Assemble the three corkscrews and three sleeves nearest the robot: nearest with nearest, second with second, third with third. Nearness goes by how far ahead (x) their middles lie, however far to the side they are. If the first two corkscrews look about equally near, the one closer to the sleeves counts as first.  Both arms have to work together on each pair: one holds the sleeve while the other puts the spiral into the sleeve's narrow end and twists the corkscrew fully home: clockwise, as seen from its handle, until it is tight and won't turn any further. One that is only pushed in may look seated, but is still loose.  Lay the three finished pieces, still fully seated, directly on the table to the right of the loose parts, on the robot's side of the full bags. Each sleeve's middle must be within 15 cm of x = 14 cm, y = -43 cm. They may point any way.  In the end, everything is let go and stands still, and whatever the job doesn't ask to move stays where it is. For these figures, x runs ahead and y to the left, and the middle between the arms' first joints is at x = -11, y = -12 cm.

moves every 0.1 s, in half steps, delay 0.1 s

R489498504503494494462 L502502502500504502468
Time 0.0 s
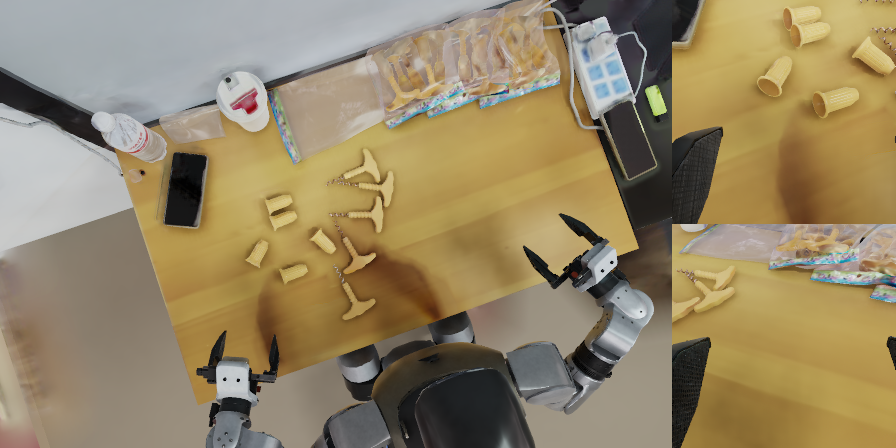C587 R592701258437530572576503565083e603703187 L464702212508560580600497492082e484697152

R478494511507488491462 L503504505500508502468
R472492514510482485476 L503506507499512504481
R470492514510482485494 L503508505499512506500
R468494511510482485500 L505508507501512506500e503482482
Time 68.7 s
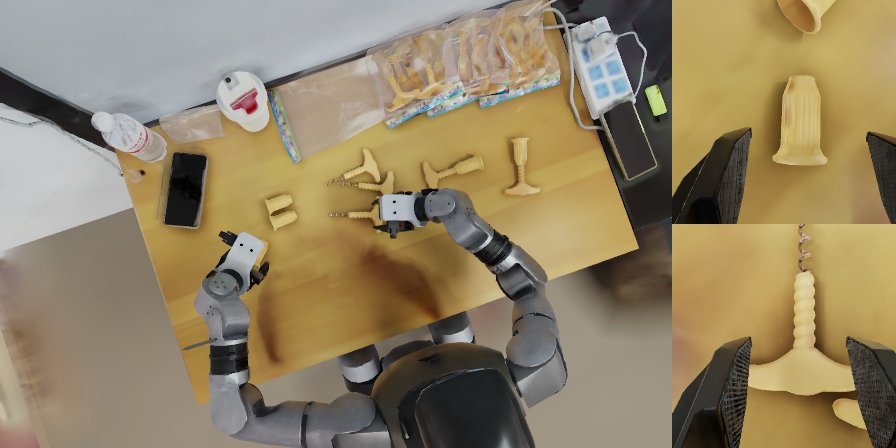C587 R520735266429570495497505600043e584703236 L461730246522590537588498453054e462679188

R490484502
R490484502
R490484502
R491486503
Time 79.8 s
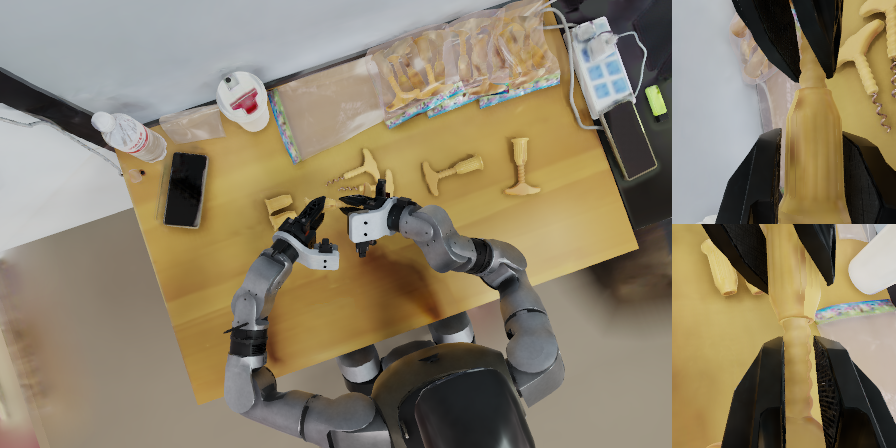C587 R503709270423559523498462592012e573698242 L497708270554542573497587451025e466689192

R496500497466498499490 L510494498536508505490
R496502497466498499490 L510494498536508505490
R498502498464498499490 L510494498536508505490
R499502496464496499490 L510494498536508505490
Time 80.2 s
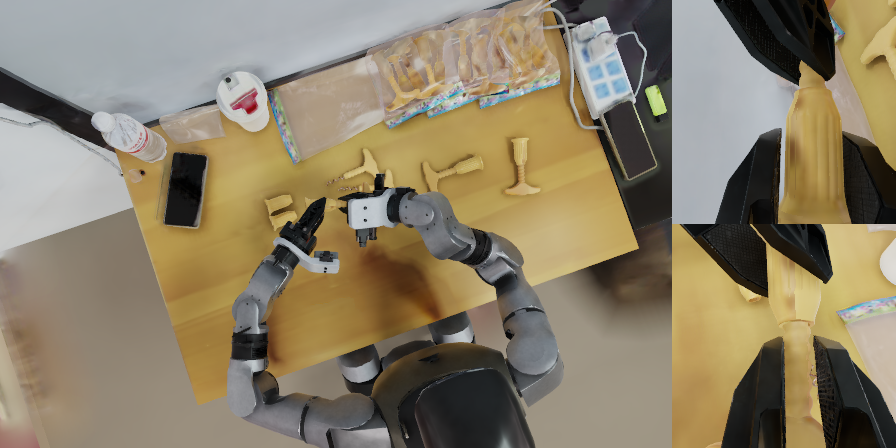C587 R502708270423563510497481598012e571696244 L497708270554528579495595470025e467691190

R499502496464496497490 L511494496536508505490
R499504496464498497490 L511494496536508505490
R499504496464498497490 L511494496536508503490e514524500
R499504496464498499490 L511494496536508503490e516524502
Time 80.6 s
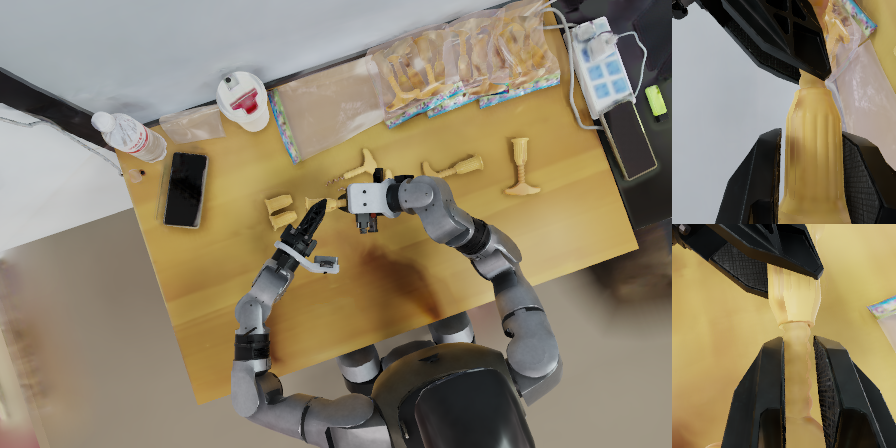C587 R502708270424564495495501600012e569692247 L497707271555513583492599490025e468694189

R499504496464498499490 L511494496536508503490
R499504496464498499490 L511492494536508505490
R501504496464496497490 L511492494536508503490
R501504496464496497490 L511492494536508503490
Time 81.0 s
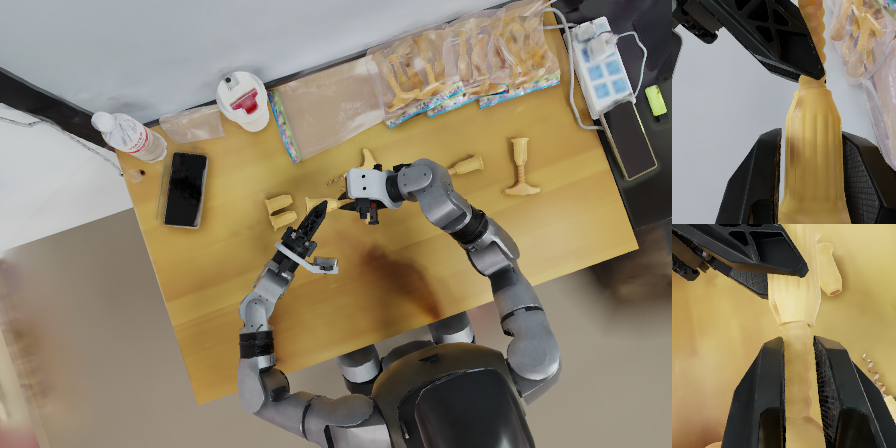C587 R502708269424562480493522597012e566688248 L497707270556497583489599510025e471697190

R500506498464498497490 L511492496536508503490
R502508498464500497490 L511494496536508503490
R502508498464500495490 L511494496536508503490
R502506498476500496490 L511494494524508502490
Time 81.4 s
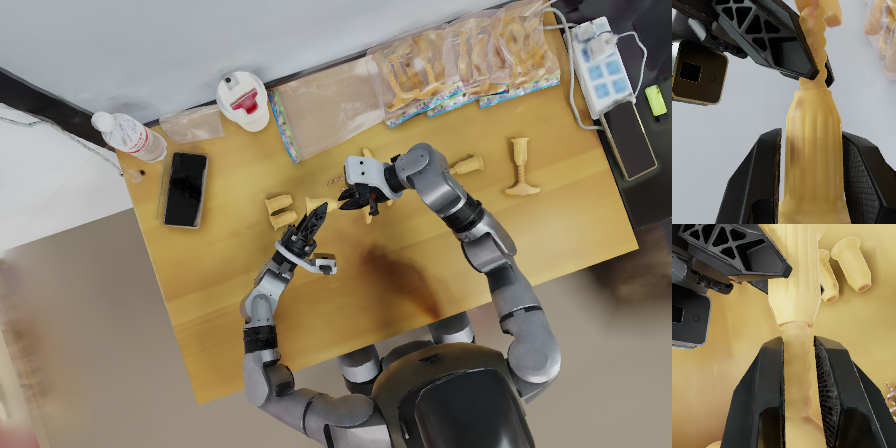C587 R502708269425558467492542591012e563684250 L497706270558482579488595530025e472699191

R502508498488500496490 L511496494512506502490
R502506498 L513496496506506501490
R502504500 L511492496506504499490
L511492496506504499490
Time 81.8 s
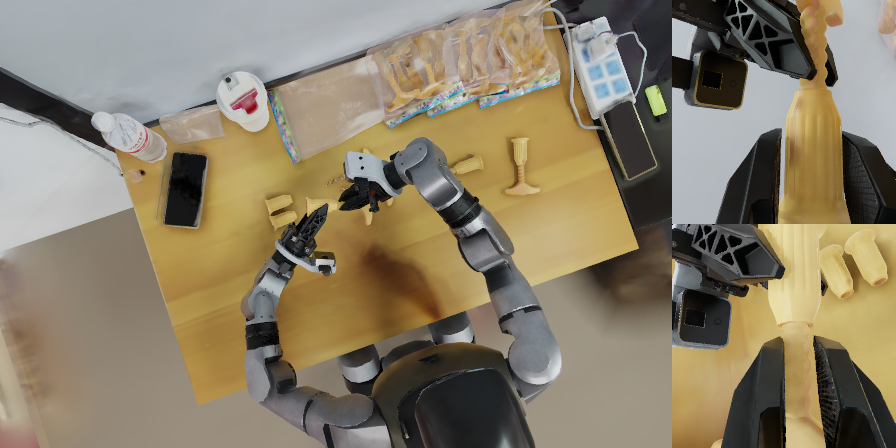C587 R503709269426556463491546588012e562682250 L497707270559480578487593533025e473700192

L511492496506504499490
L510492498504504499490
L510494498
L509494497
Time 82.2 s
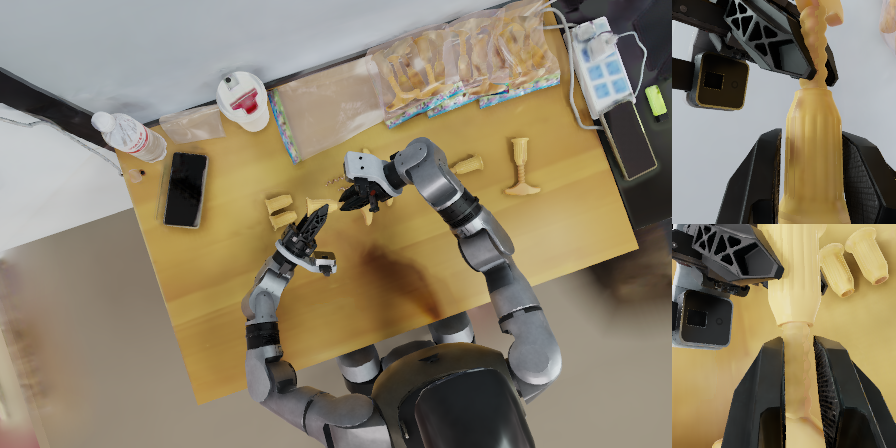C587 R503709269426557463491546588012e562682250 L497707270559479578487593534025e473700192

L507494497
L506494499
L506494499502504498540
L506494499502504498540
L504500501500502500536
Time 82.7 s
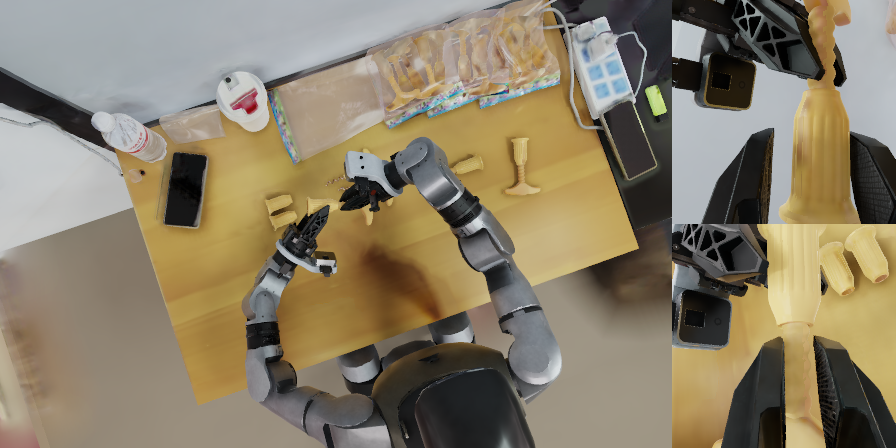C587 R503709269426557464493546588012e562682250 L499704270560475576490592538052e473700192

L498510502495498503516
R497498495 L491514503493496505500
R499498496 L491514503493496503500
R498498498 L492510501
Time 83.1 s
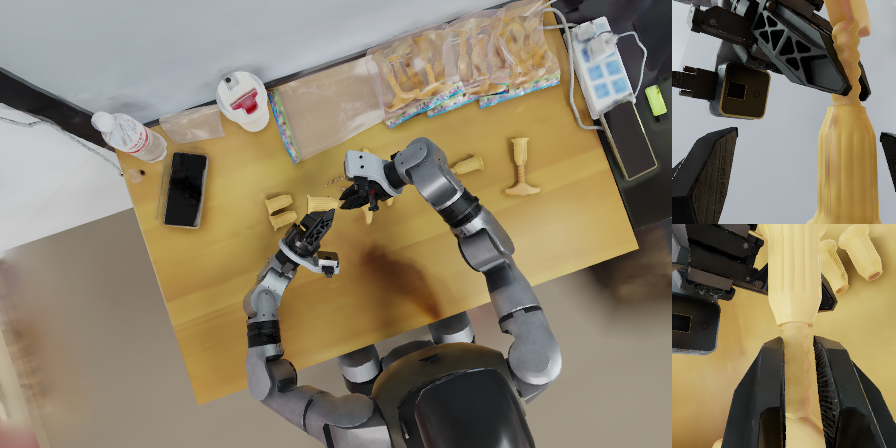C587 R503709269426558464493546588012e562682250 L499705270561476576490592537067e473700193

L494506501
L496504501
hold
hold
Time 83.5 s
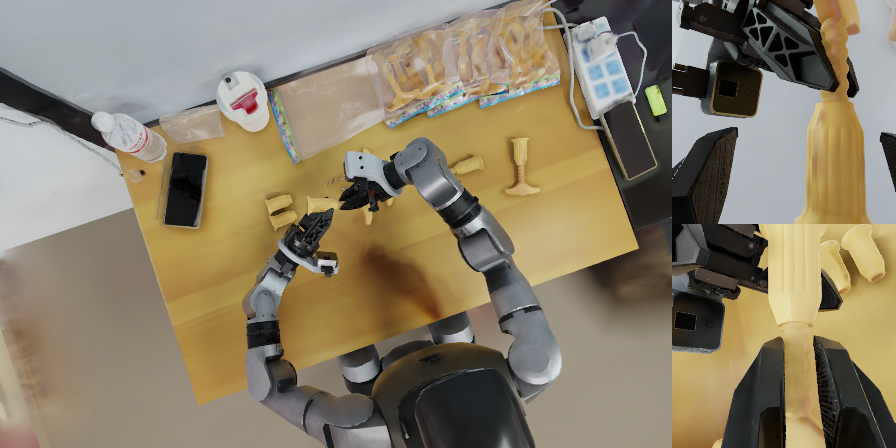C587 R503709269426557464493546588012e562682250 L499706270561478576489593536067e473700192

hold
hold
R524494516
R550488532500500502490
R561488537
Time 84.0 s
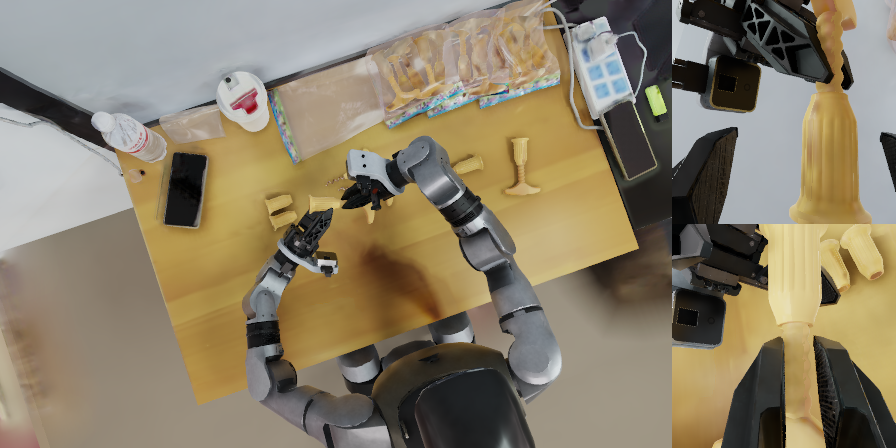C587 R505709270426557464493547588012e564682250 L499706270561478576489593536067e473700192

R564504520504514501490
R568518502506528499490
R569518488508534499490
R561506485510532501490e584548466
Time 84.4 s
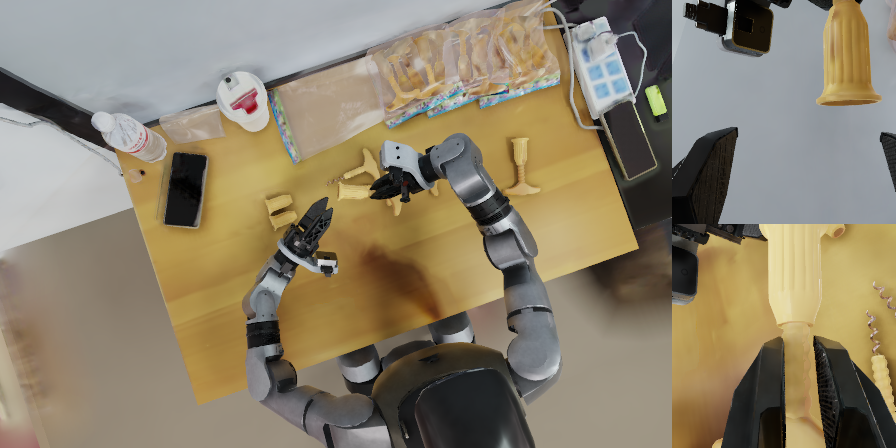C587 R519712274424559474504545589012e575687249 L499706270560478576489593536067e473700192

R563506487510534501490e577542459
R565510483508532501490
R565512483508532501490
R570514490510534499490
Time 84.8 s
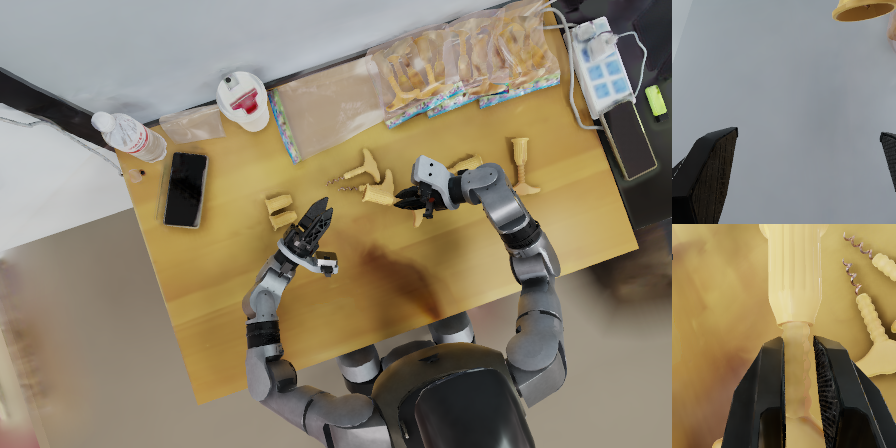C587 R532717271421561494525540588012e589697240 L499706270560478576489593536067e473700192

R572516491510534499490
R574518489510534499490
R572520489510534498490
R572522489510534498490
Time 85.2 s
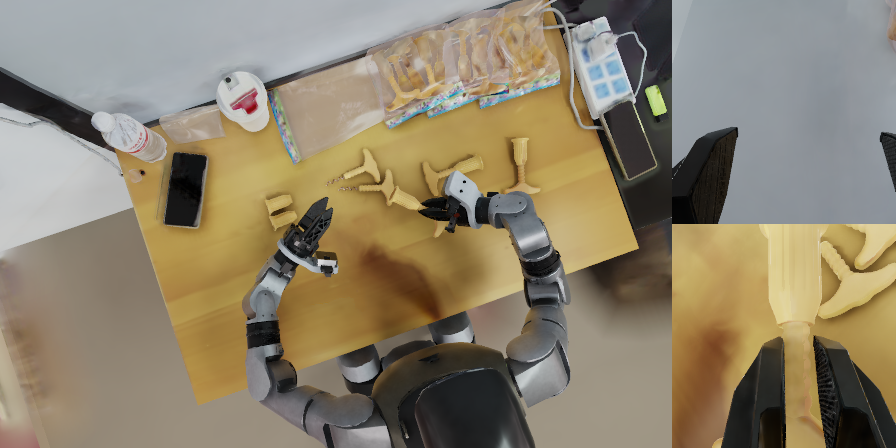C587 R543720268422561511540537584012e596703229 L499706270560478576489593536067e473700192

R572526491510536498490
R574530491511536496490
R574534491511538496490
R574536491511538494490
